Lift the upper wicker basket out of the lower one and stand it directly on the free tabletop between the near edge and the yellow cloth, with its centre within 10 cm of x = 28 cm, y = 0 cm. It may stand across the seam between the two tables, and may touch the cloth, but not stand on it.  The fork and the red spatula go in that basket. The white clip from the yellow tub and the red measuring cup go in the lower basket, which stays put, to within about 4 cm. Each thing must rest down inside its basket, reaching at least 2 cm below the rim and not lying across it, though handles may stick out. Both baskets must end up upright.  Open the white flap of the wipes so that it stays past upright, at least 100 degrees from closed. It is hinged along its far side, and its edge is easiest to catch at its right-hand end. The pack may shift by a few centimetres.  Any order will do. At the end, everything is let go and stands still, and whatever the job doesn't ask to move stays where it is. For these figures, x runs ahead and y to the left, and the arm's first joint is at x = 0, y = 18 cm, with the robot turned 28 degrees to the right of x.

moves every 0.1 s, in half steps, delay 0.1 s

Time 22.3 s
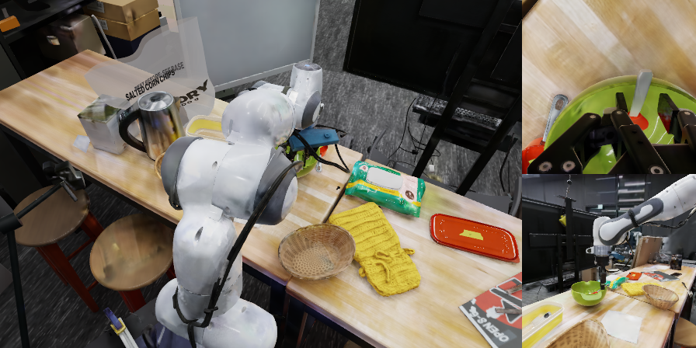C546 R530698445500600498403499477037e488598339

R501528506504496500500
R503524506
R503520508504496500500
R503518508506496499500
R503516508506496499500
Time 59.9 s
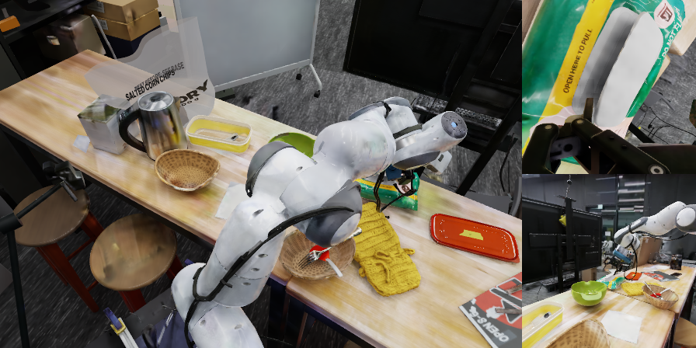C546 R606697447493587548488451586089e518611345

R507466553
R513474561
R516488566
R521496564
R521502558
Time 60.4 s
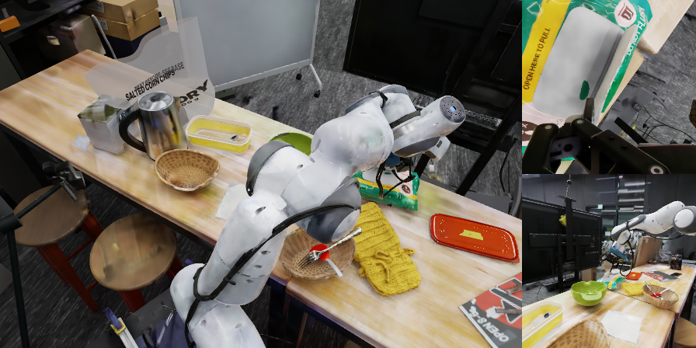C546 R605692455493587549488451586089e519613347

R520502544
R519502538
R517500534
R515500531
R515500533
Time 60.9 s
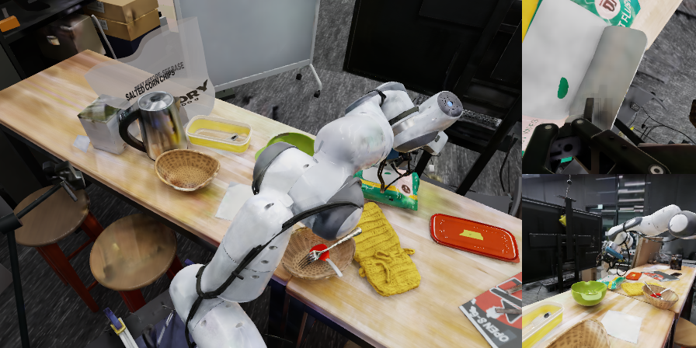C546 R606693460493587549488451586089e521617351

R515500533
R515502533
R514500527
R512500521
R511498517
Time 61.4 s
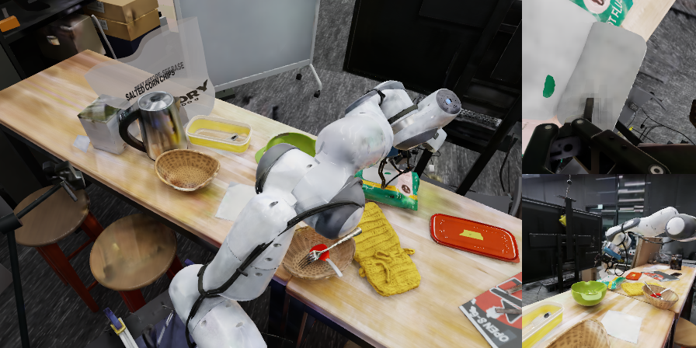C546 R607693464493587549488451586089e522619353

R511498513
R509496513
R509498511
R507498511
R505500506
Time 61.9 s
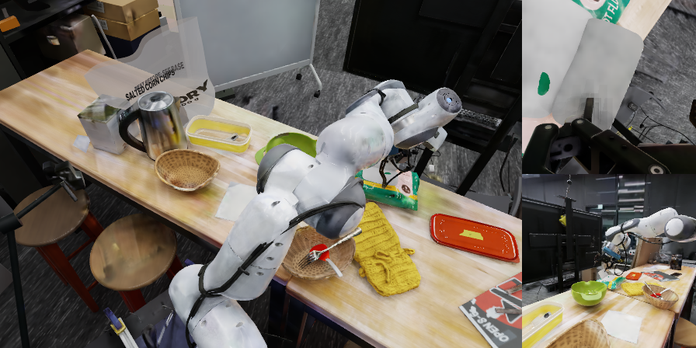C546 R608693465493587549488450586089e523620353

R504500504
hold
hold
hold
hold
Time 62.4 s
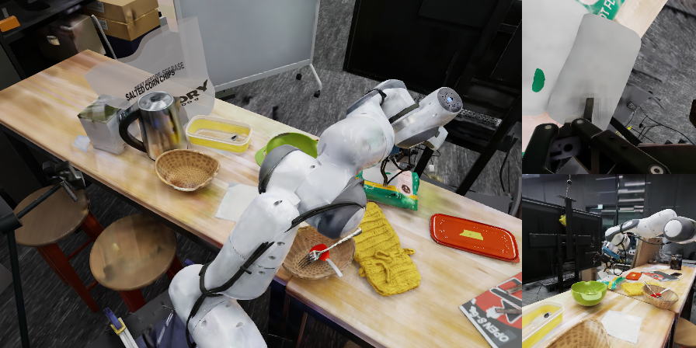C546 R609693466493587549488450586089e523621354

hold
R497486494
R495474490
R483454483500500500460
R474436476498498500460
R454442480494482499460
R437456485490468499460
R422478495490456497460
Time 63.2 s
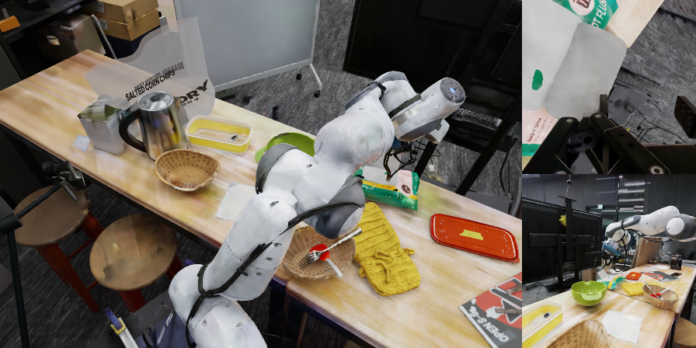C546 R604685464489588547484452586056e522619353

R417494507490450497468
R413504513490446497478
R414506517490444497488
R420508521492444497500
R424510524492444497500
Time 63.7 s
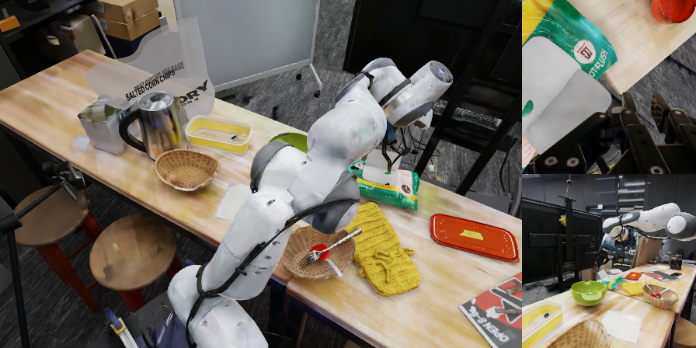C546 R587685465477592533458460581024e520619355

R427518528492444497500
R429524530494444497500
R437530533496450498500
R447532532498456500500
R457530528498464500500
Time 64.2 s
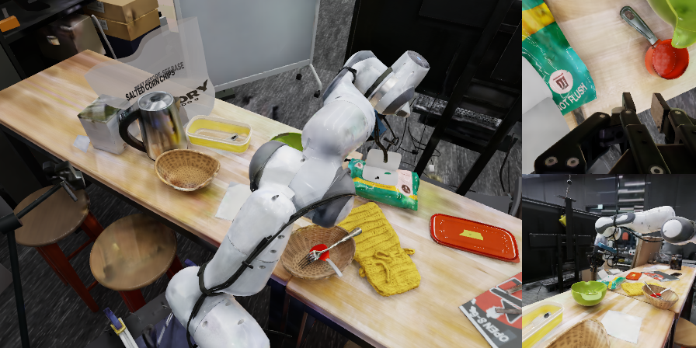C546 R573689469470594518435466568024e520624361

R474520522502474500500
R480516518502478500500
R483512515504480500500
R483512515504480500500
R483510515504482500500
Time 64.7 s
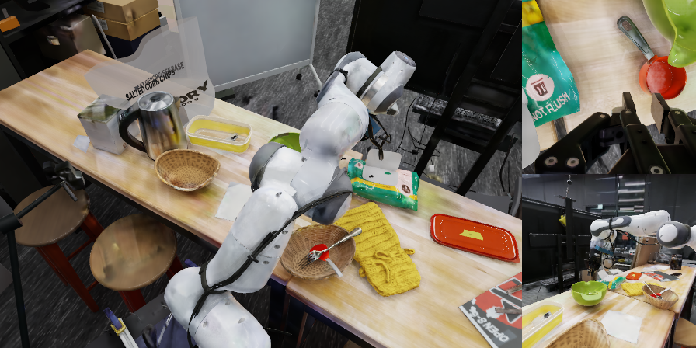C546 R568693471468594513428468562024e520628365

R483510515502484500500
R483510515502484500500
R483510515504484500500
R485510515504484500500
R489506513504486500500
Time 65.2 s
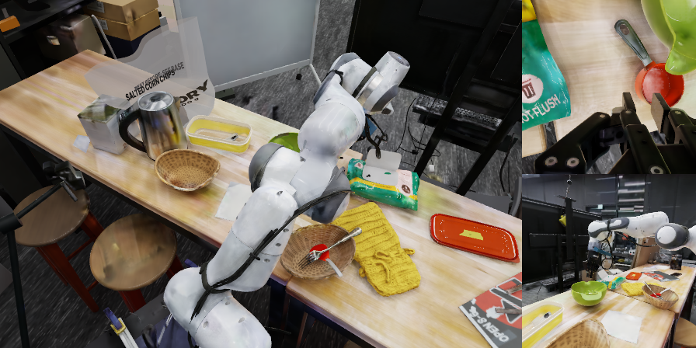C546 R565696472468594509425469558024e519630367

R493502509504488500500
R495500510506490501500
R497498508506492501500
R497498508506492501500
R497498508506492501500
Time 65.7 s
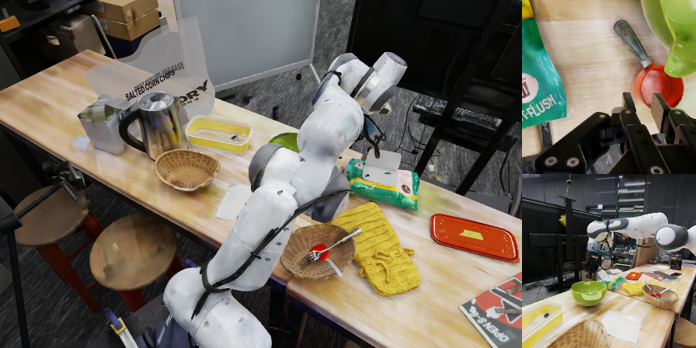C546 R565696473468594509424469557024e519631367

R497498506506494501500
R499498506504496502500
R502500504
hold
hold
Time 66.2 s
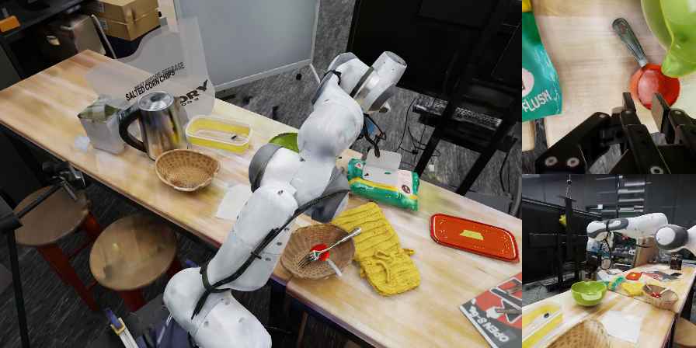C546 R564696474468594509422468554024e520631368

hold
hold
R496498502
R496498502
R496498500
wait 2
R490524505
R481550512
R475566516
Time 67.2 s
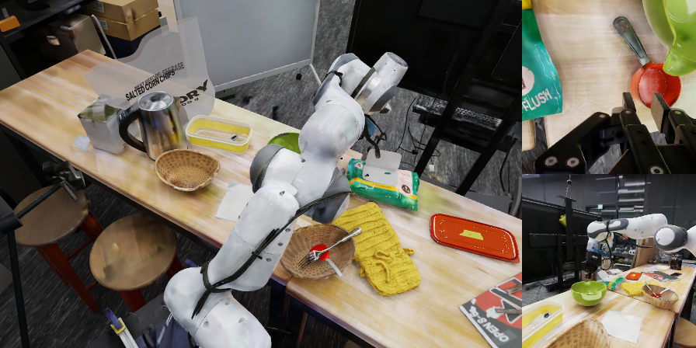C546 R564698474467594509422467554024e520632368

R472574518
R473566516
R475554512
R481538508
R486528505
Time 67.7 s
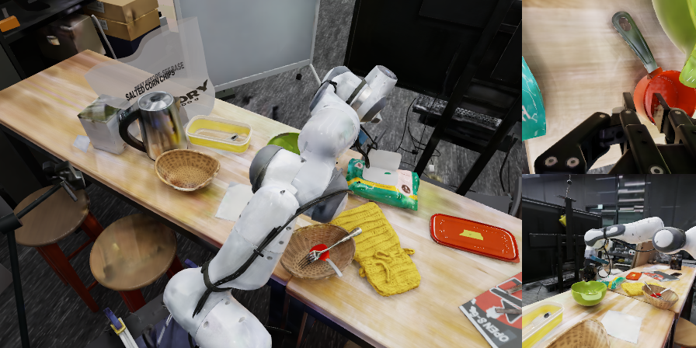C546 R560709477466594508423467554024e520634369

R490520503
R492516503
R492512501
R494508501
R494506501
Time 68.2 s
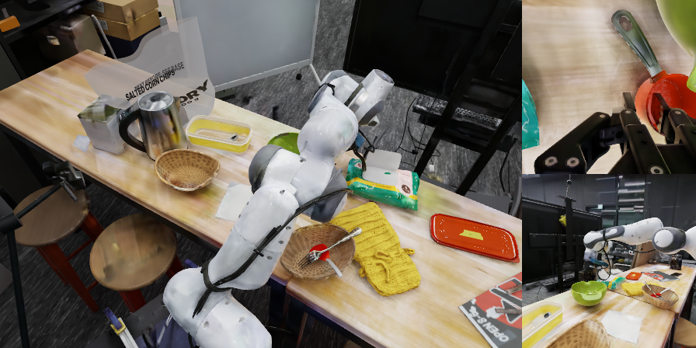C546 R559711477466594508423467554024e519633370

R494504501
R494504501502502496477
R494504499502502496477
R501496492500500498479
R507488489500500498490
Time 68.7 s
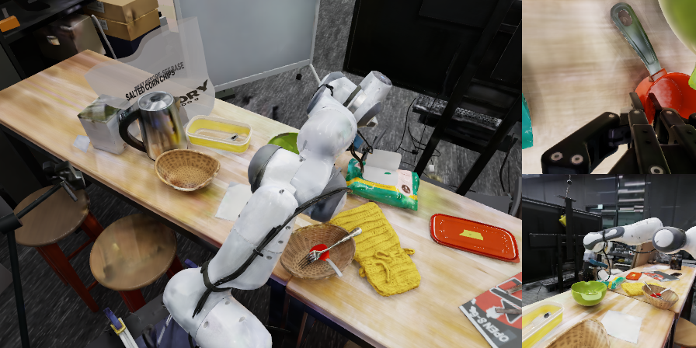C546 R559713478467594510423467554006e519633370

R519484486498500496495
R527484486496500496495
R535484485493498491495
R542486484489498487495
R548484484487496483495
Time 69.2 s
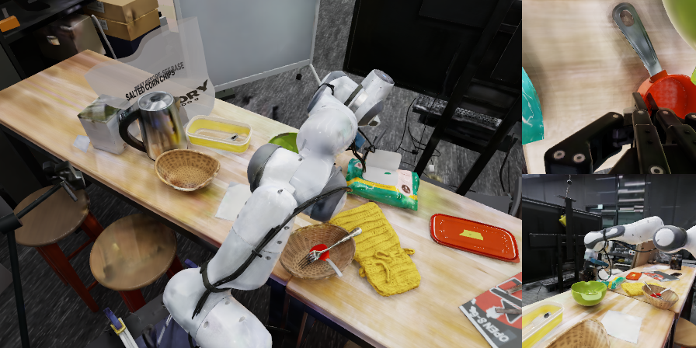C546 R562711477469594510423469555006e519632369

R550486484484496481495
R539490489485496485495
R529496494489498489495
R520478496493500491495
R519456492495500492495
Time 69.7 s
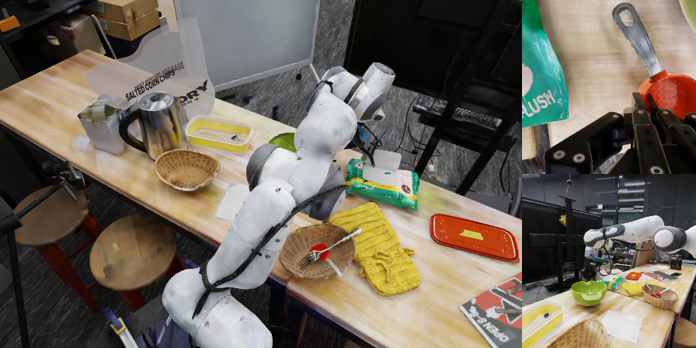C546 R566708476475597507420475554006e518632369

R517432487497500492495
R515414483499500492495
R512404479499500492495
R510402477499500492495
R510404475499502492495
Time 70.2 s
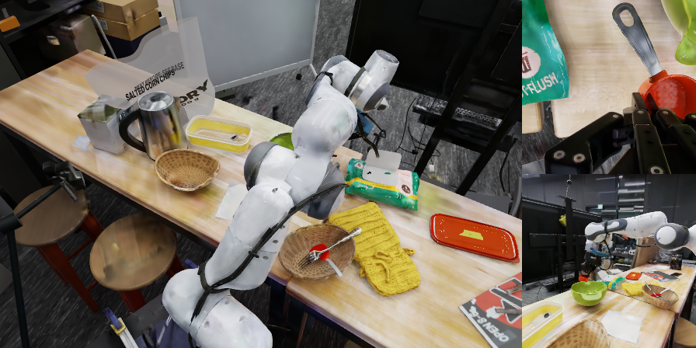C546 R567694476478597511419476553006e517628368

R510408475499502494495
R510438477
R508464481494502497495
R509488485494502499495
R509500487494502499495
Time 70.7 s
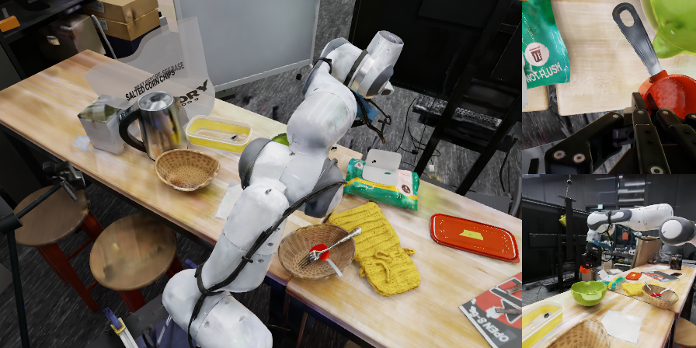C546 R567682474481597513418477552005e515624365

R511500487494502499495
R511500487494502499495
R511500489494502499495
R508498495
R508498501
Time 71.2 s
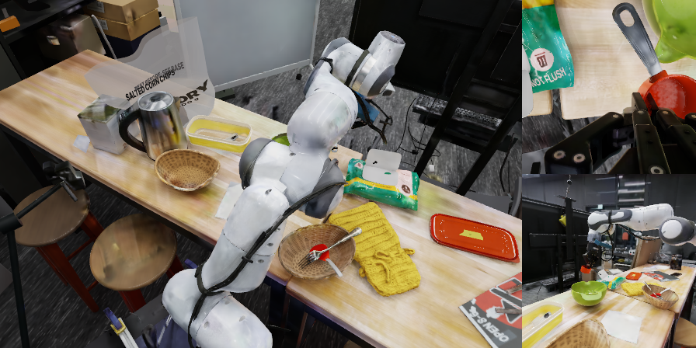C546 R568682472480597511418477553005e515624365

R506502505
R503504506
R499504506
R498502504
R496500504
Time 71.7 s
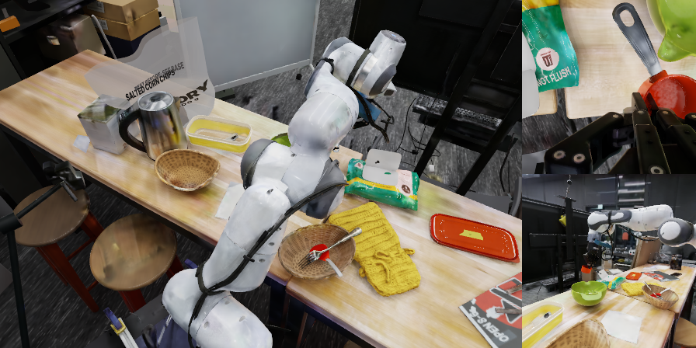C546 R569683472481598510418478553005e516625365

R496498502
R496498502
R496498502
hold
hold
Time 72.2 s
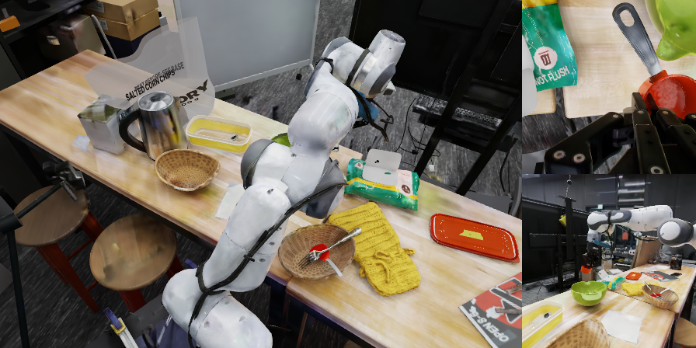C546 R568682473481598511418478553005e515625366

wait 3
R470502493
R441502491498498500495
R417502485496496500495
R401500481
R398500475496496498495
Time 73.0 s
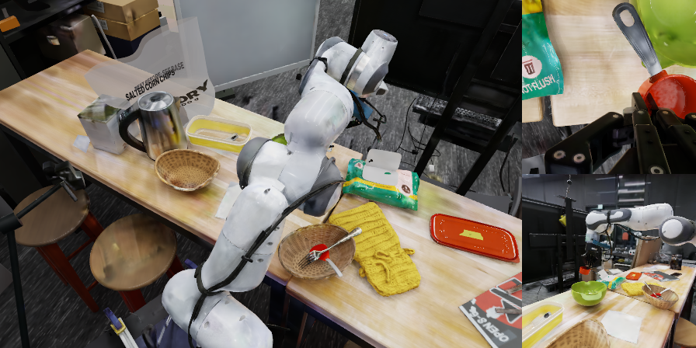C546 R559683474479597508417478552005e512622365

R402500469
R403502463496498498495
R405504464
R407506464498498496495
R407508464498498496495
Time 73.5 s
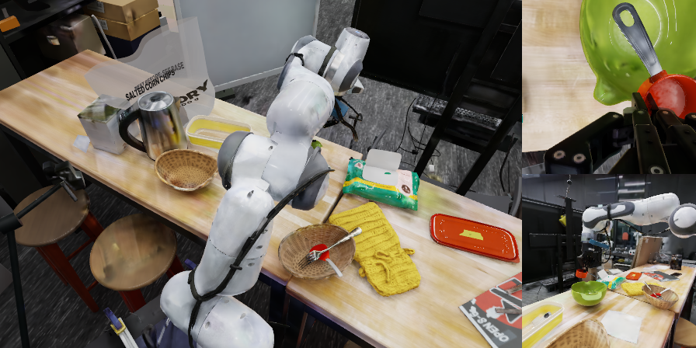C546 R541683472478598504416479550005e504614361

R405508464498498496495
R407508464498498498495
R407506464
R407506466500498498495
R411506466500498496495
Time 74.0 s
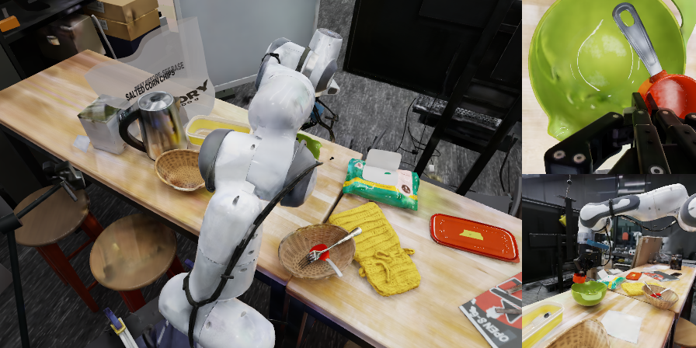C546 R523683469478598500415481548005e497608356

R408506468500498498495
R408508468500498498495
R410508468500498498495
R410508470
R408508470500500498495
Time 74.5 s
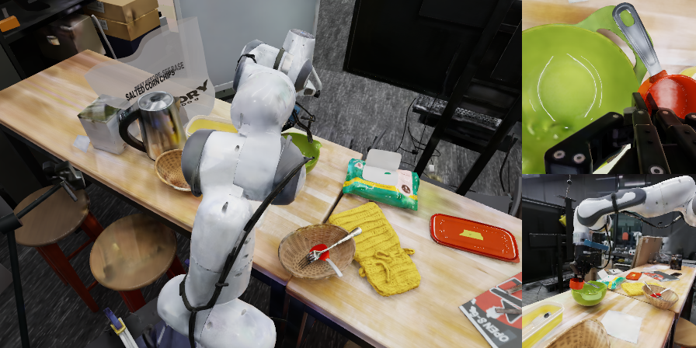C546 R505684466478598496413482546005e492604353

R412506470500500498495
R410506470500498498495
R410506472
R412508472502500498495
R412508472500500500495
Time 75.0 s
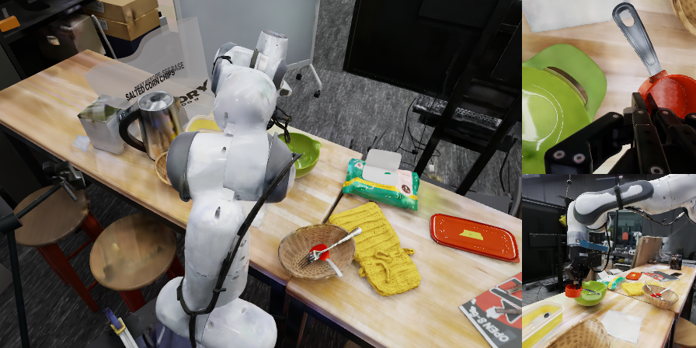C546 R487684464479597493412484544005e487602350

R410508472500498500495
R414508474
R412508474500500500495
R410508474500500500495
R412506474
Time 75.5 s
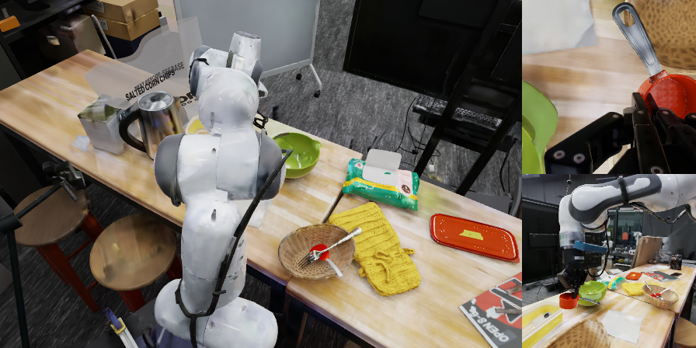C546 R469685461479597489410485542005e483601349

R412508474502500502495
R412506474502500502495
R414506476500500502495
R412514476500500502495
R410520478500498502495
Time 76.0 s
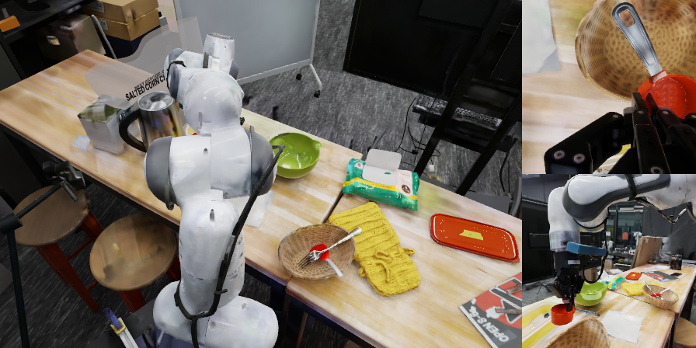C546 R452685458480597487409487540005e479601349

R414526478
R425544485500500504495
R439562489
R458580494
R472586496
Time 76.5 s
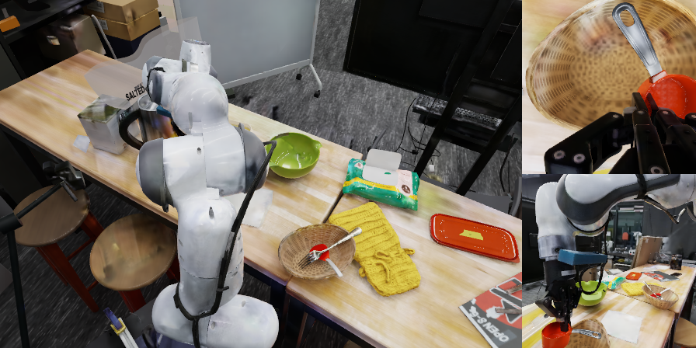C546 R438691456480597484408487538005e477602350

R486568497
R492560497
R494552497
R496548496
R496540496
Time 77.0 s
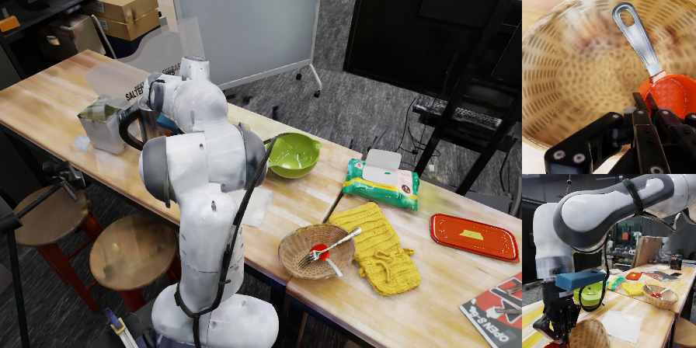C546 R436701456479596484409487538005e476603353

R496536496
R498532496
R498532496
R498528496
R500528496
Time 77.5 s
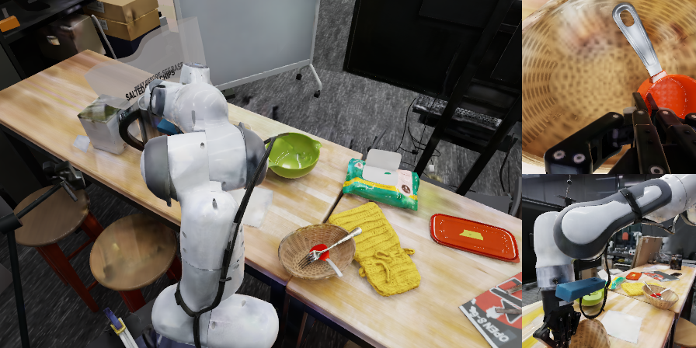C546 R435705456479596484409486539005e477604355

R500530496
R500528496
R500526496
R500520496e508498497
R502518496e508498495
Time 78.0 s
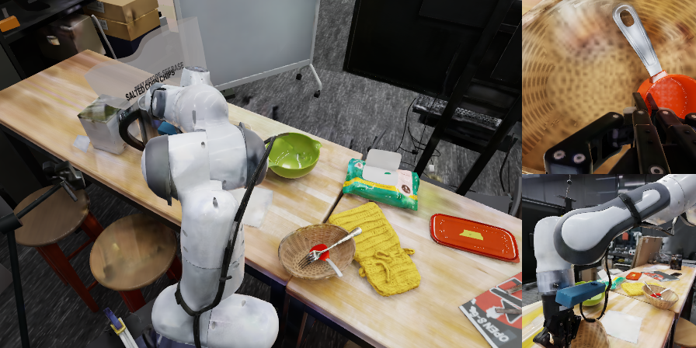C546 R435708455479596484409486538005e477604355

R502518496504502500529
R506518497504502500529
R506516497504502500527
R506514495502502500518
R506508495502502500508
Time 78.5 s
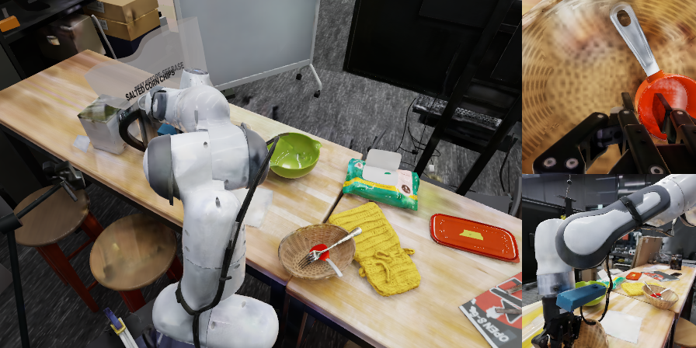C546 R435710455478596485409485539035e477604355

R504500496
R502496498
R500494498
R500492498
R500494496
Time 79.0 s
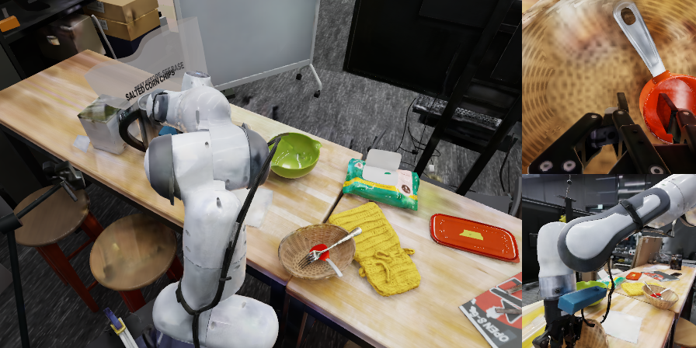C546 R435711455478596486409485539035e478604355

R502494496
R502498496
hold
hold
hold
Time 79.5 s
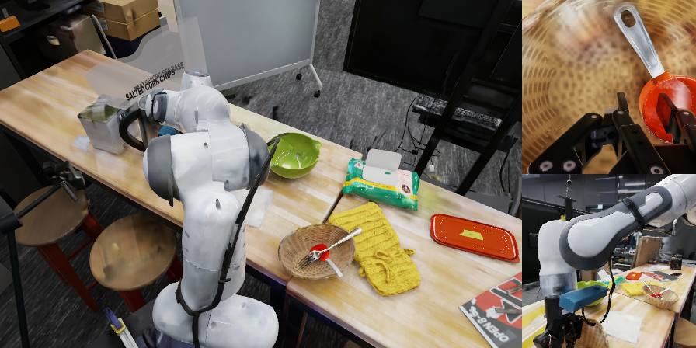C546 R435710455478597486409485539035e478604354

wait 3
R498484502
R498470502
R498444502
R498422500
R502404502
R503396506
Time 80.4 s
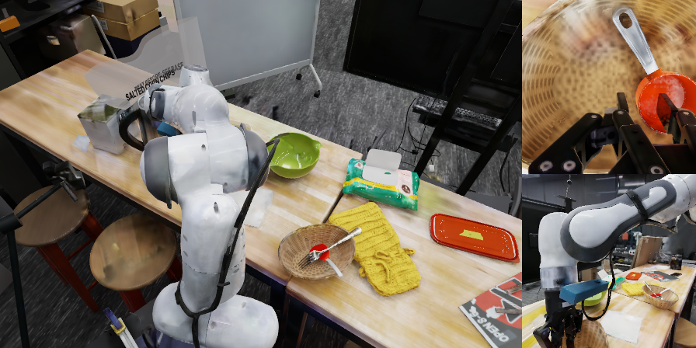C546 R436702455480597488409486539035e477602352

R511412513498488502516
R516430521498476500516
R526456528500460500514
R535474535502450498500
R540492546502444496500
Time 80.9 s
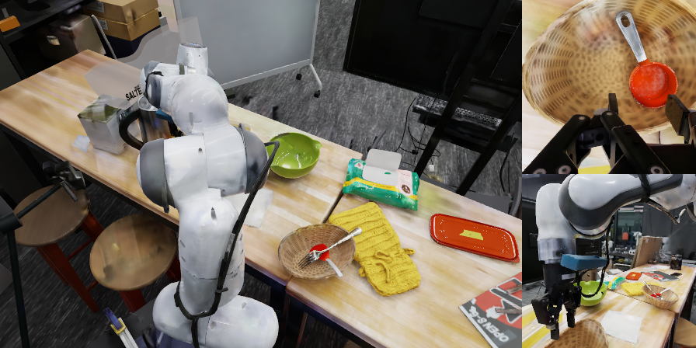C546 R440689457483598488404487526051e477602350

R544502552502442496500
R545506556502440496500
R545506558502440498500
R547504558502440498500
R547504558502440498500
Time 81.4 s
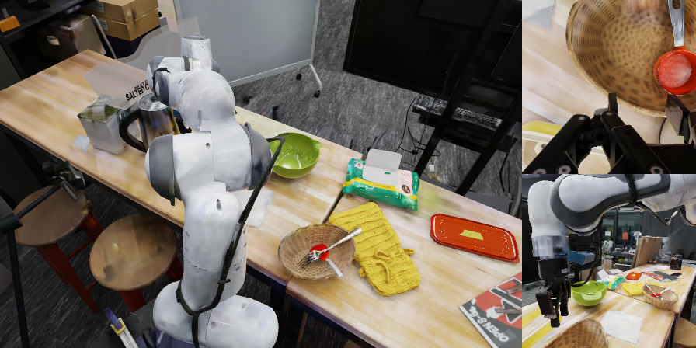C546 R449689465492599488401491492051e479605355

R547504558502440496500
R545504558502440496500
R543506558502440496500
R543506556502440496500
R545508556502442496500
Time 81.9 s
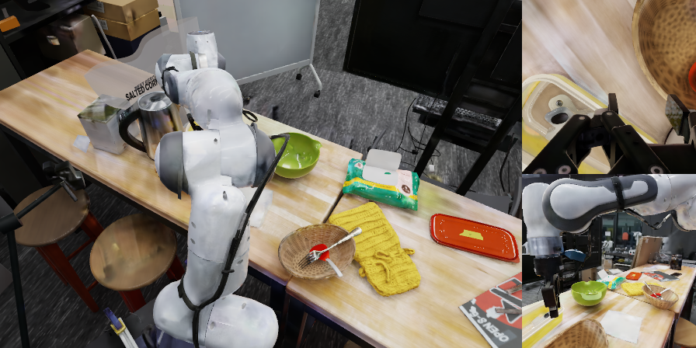C546 R458689473500600491409496458051e481608361

R549510556500442498500
R551512559500452498500
R549514558498462500500
R545516556498472500500
R530514543498480502500
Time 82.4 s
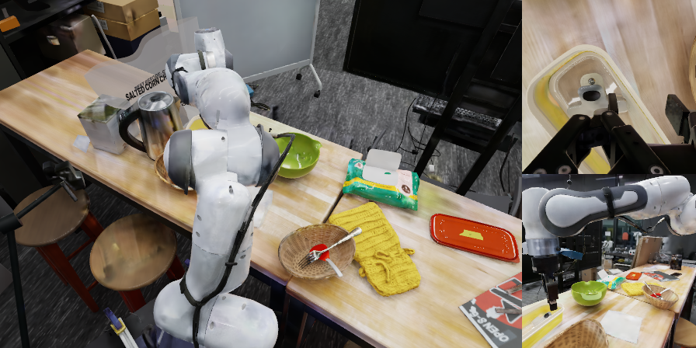C546 R468690481505600495423500436051e483612366

R525514538498484502500
R521512534496484502500
R521510532496486500500
R520512530496486500500
R518512528498488500500
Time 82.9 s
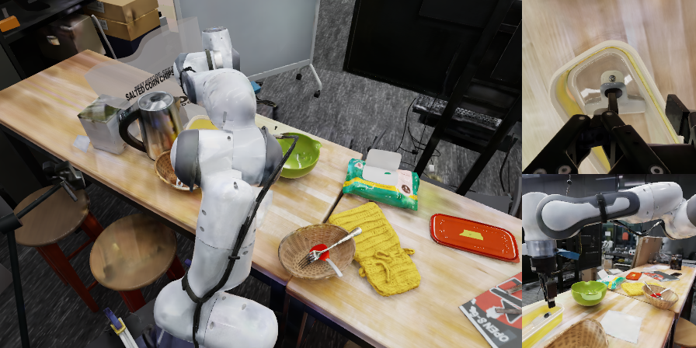C546 R472691485505600496428501431051e485615369

R518514526498488500500
R518512526496488500500
R518512526498488502500
R514512521496492502500
R511512517496492502500
